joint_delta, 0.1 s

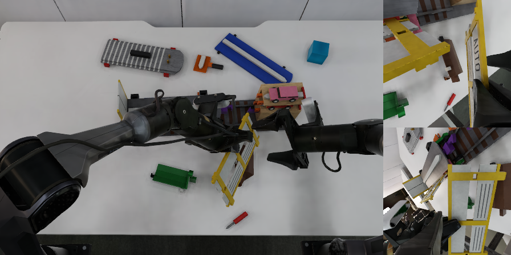R joints -10 97 -33 71 56 -30, 262 -173 143, 18 79 -59, -51 -44 -74, 99. L joints -47 114 -73 -47 36 0, 247 -93 150, -3 -60 -80, -19 -79 59, 6. Camera 11 5 845, 38 0 -92, -2 -100 -1

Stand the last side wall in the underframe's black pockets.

R516454511433468536500 L503497498501503504494
